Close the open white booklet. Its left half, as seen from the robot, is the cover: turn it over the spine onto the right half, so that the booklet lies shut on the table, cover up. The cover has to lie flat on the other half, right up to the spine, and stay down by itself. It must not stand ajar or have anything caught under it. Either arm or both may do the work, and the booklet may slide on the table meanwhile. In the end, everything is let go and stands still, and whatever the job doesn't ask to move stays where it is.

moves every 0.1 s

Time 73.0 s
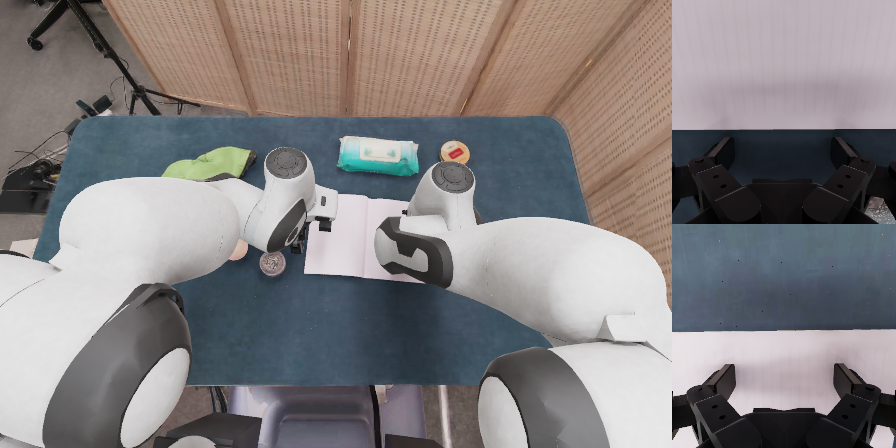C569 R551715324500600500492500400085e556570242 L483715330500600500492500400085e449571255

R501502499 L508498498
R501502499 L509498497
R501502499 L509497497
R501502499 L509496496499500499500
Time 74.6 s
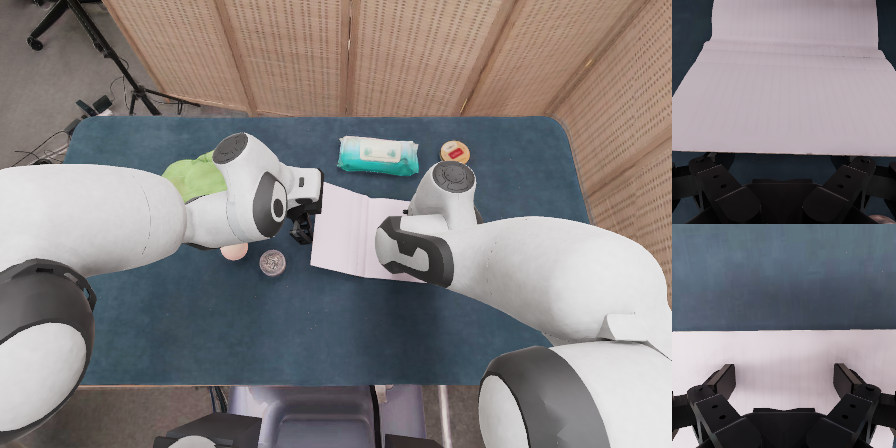C569 R552715324500600500492500400085e557570243 L493704332540592498495499400085e431570256

R499502498 L500490487500503498500
R499502498 L498492488
R499502498 L496493491
R499502498 L496495495
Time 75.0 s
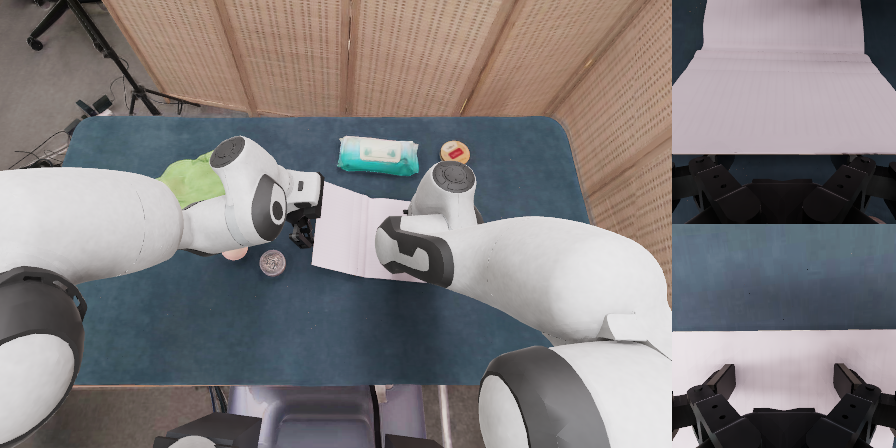C569 R552715324500600500492500400085e557570243 L494703329541591497493500400085e431569254

R499502498 L497496498
R499502498 L499498500
R499502498
R499502498 L501501501
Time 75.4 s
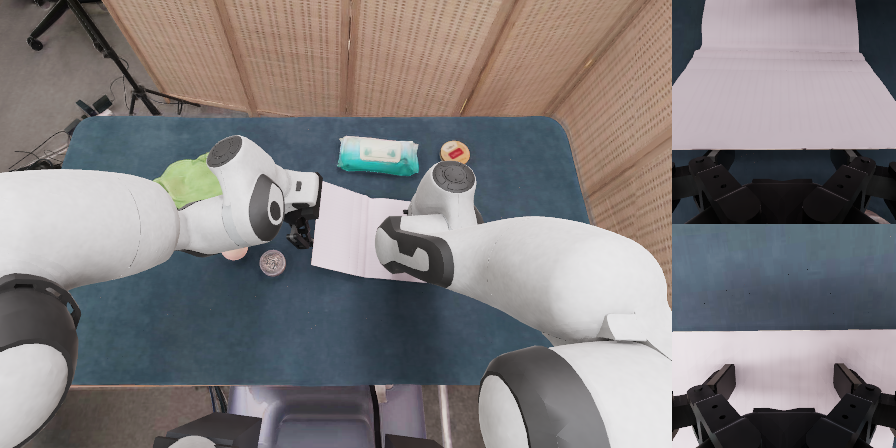C569 R552715324500600500492500400085e557570243 L493702329541591497493500400085e430567253

R499502498 L501502501
R499502498 L501502501
R499502498 L501502502
R499502498 L501502502
R499502498 L501502502
R499502498 L501502502
R499502498 L501502502
R499493498500500506500 L511491501500500494500
R499484498501500512500 L521480500499500488500
R495467498501500519500 L532470499499500489500
R491450498502501524500 L538466499500501493500
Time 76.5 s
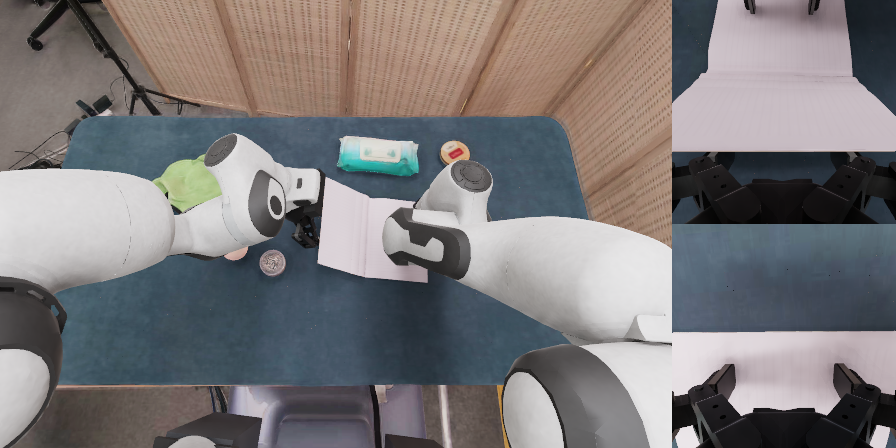C569 R552714325492600501493500400085e561570242 L498698328548588496494499400085e429567252

R485438497502500526500 L545468499
R479431495502500526500 L551469497
R475438493501499522500 L555477495
R473449491501499518500 L557483495
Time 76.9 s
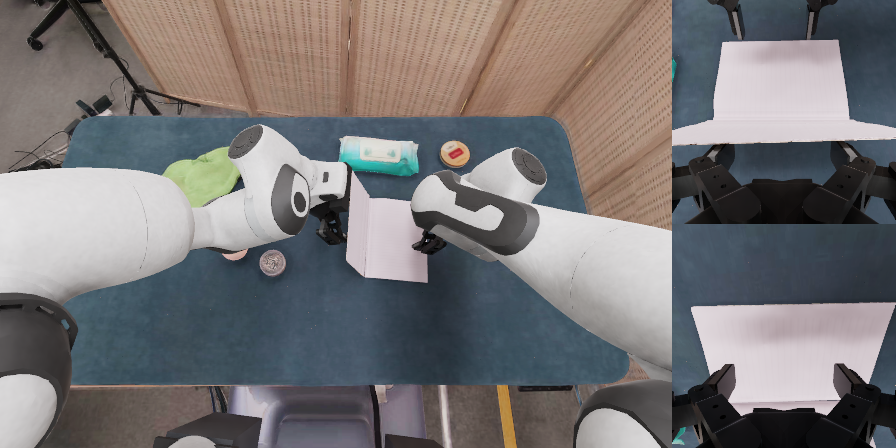C569 R550699327466594504491501400085e570565235 L514689327551586496491500400085e433566251

R477465490500498512500 L554493495
R481477489499498508500 L550501498500497502500
R489488488498499506500 L535499503500497502500
R495494488498499506500 L524495507501497502500
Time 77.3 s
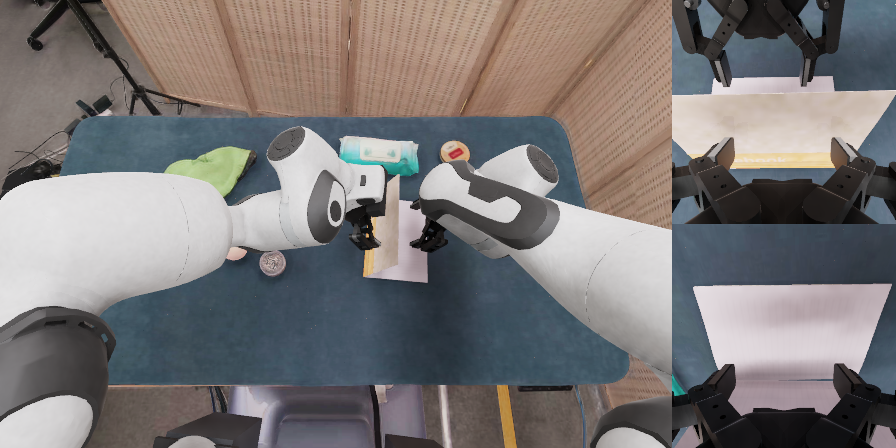C569 R548696327460592505492502400085e571564233 L528687323551586494490499400085e439567251

R504505488499499507500 L506485511501497503500
R510514488499499509500 L492477512501497504500
R514524489499500510500 L476471511501498505500
R515531491499500510500 L463466508501498505500
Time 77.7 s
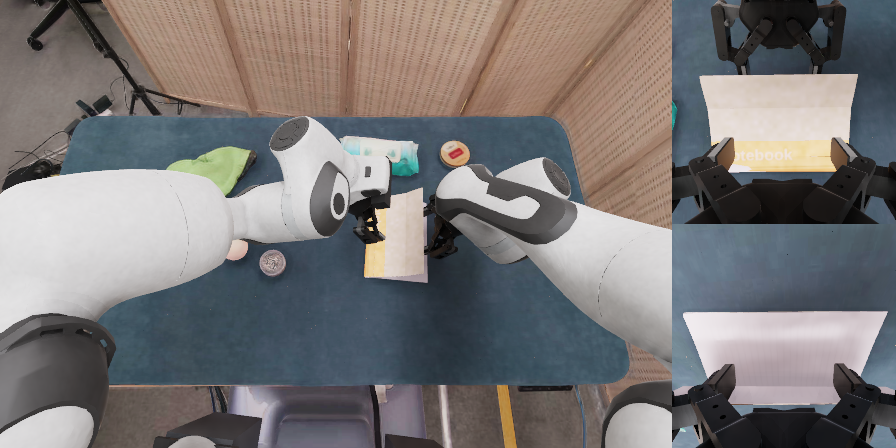C569 R554701325457590504492501400085e575566235 L530683326551586495491499400085e440566250

R512530495500500509500 L449465507501498505500
R509528499500500506500 L439467505501498506500
R512517501501500504500 L433473501501499505500
R516506502501500503500 L432478498501500504500
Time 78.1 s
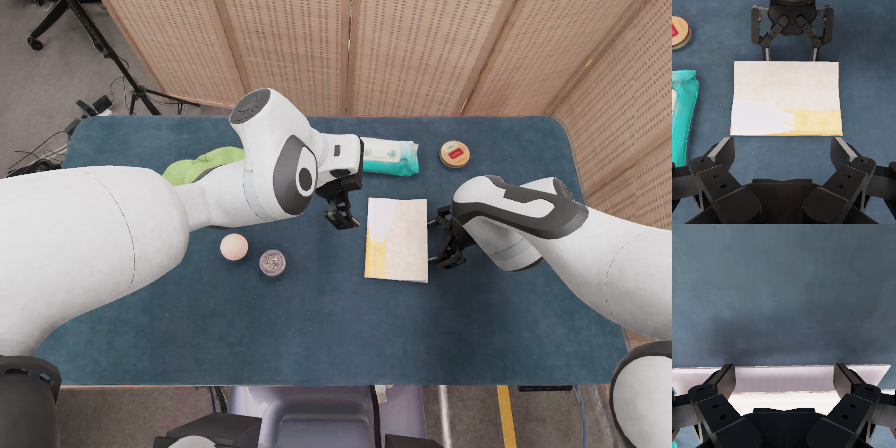C569 R561713322452587503493499400085e582573240 L513672330549587496493499400085e436560242

R521488502501500500500 L433482497501500503500
R527475500500501498500 L436485496
R528460497499500495500 L442487496
R523444493498499493500 L449488496
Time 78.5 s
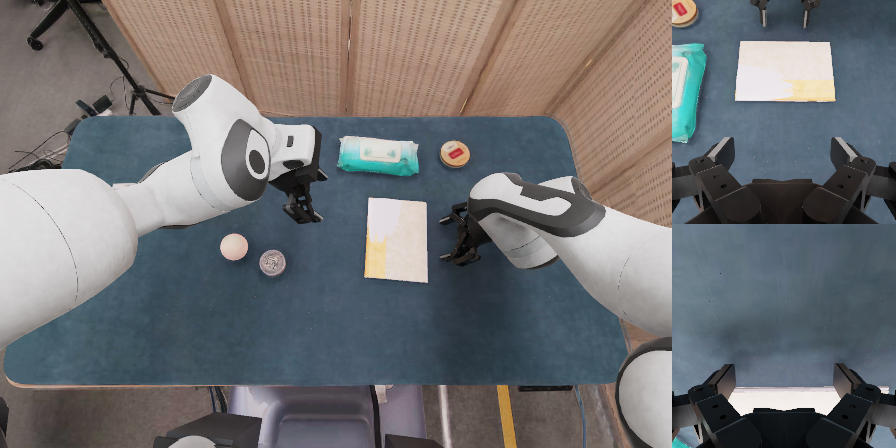C569 R571712324454589505492501400085e583573239 L495668331549587496493499400085e433556235

R513431492498499492500 L459490496
R506424490497500491500 L467491496
R499433488497500492500 L476493495
R494444484496500493500 L482495495
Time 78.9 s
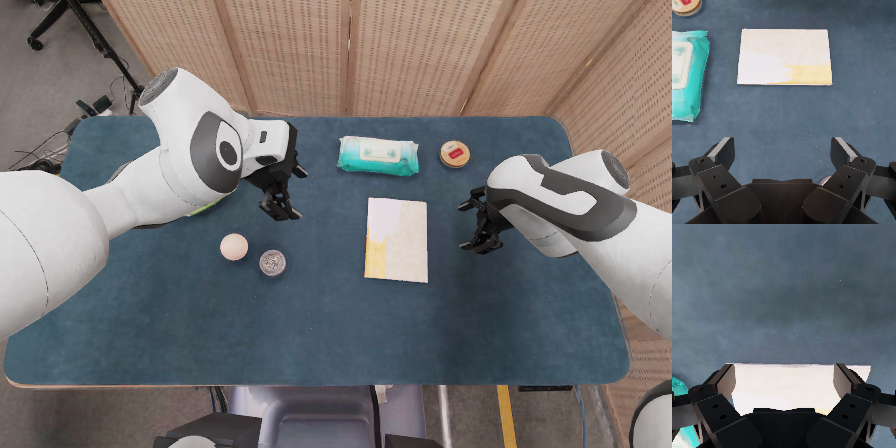C569 R577697327460592506493503400085e579566233 L487667331548587496493499400085e432554233

R491463482496500496500 L488496494
R490477481496500498500 L492497494
R490486481496501499500 L493498495
R490490482496501499500 L494498495
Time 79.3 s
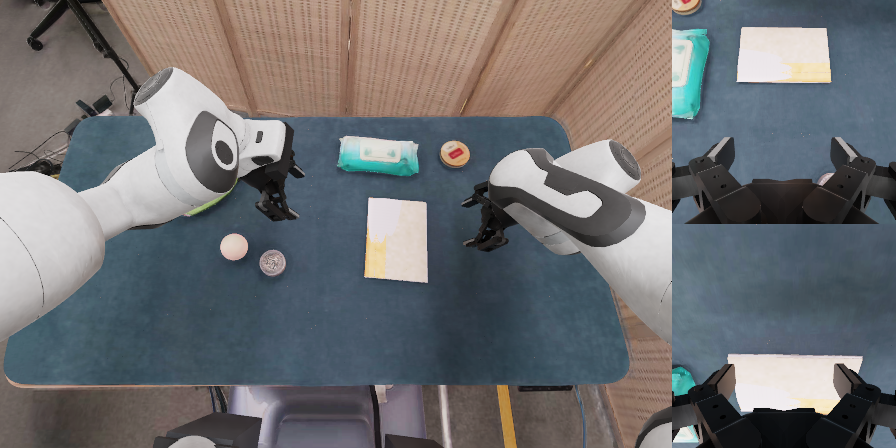C569 R577691326463593506493503400085e576563229 L485666331548588496493499400085e432554232

R490489484496501499500 L494498495
R490487486496501499500 L495497496
R491486488497500499500 L496498497
R494487492 L498498498
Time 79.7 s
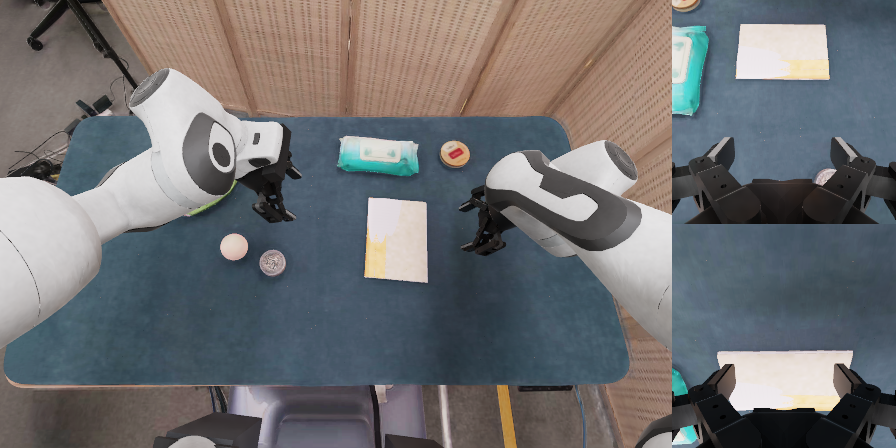C569 R575690323463593503493500400085e575562228 L483666330547588496493500400085e433553230

R498490495
R500495497
R502500499 L502501501
R501504501 L502502501
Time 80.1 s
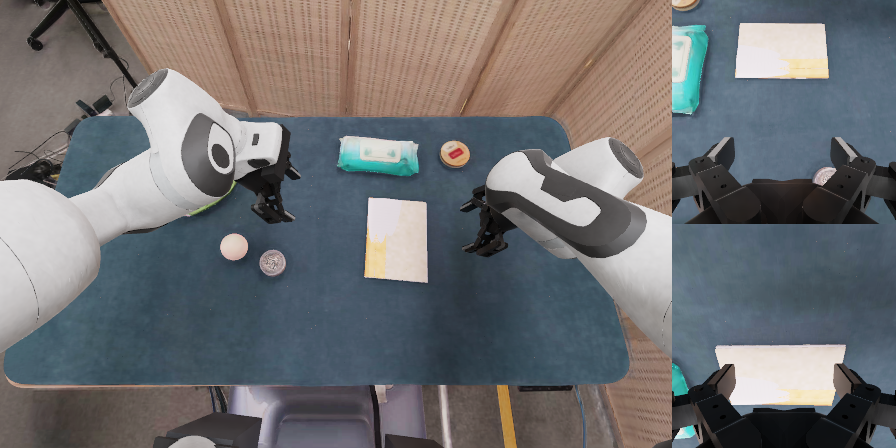C569 R574687321464593503493500400085e573560226 L483665329547588497493500400085e433553229

R501505502 L502501501
R500504503 L501501501
R500503504 L501501502
R500503504 L501501502
R500503504 L501501502
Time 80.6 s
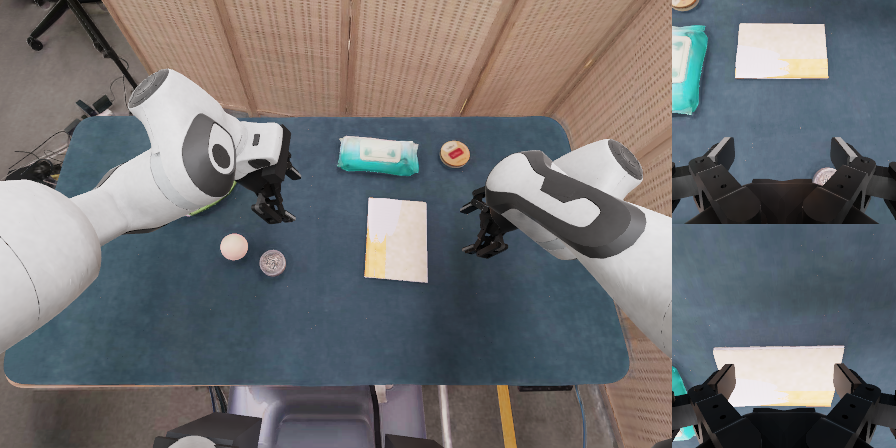C569 R574687321464593502493499400085e573560226 L483665329547588496493500400085e433553229

R500502504 L501501502
R500501505 L501501502
R500500505 L501501502
R500500505 L501501502
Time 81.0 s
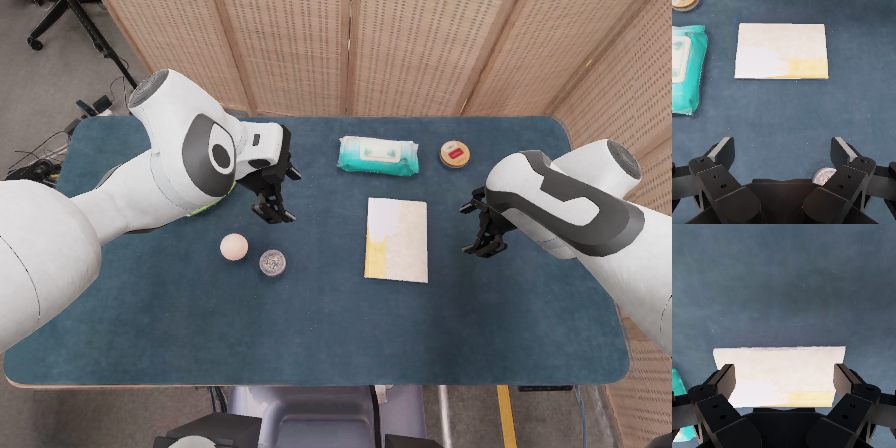C569 R574688321464593502492499400085e574560226 L483665329547588496493500400085e433553229

R500500503 L501501502
hold
L501500502
L500499502
L500499502
L500499502
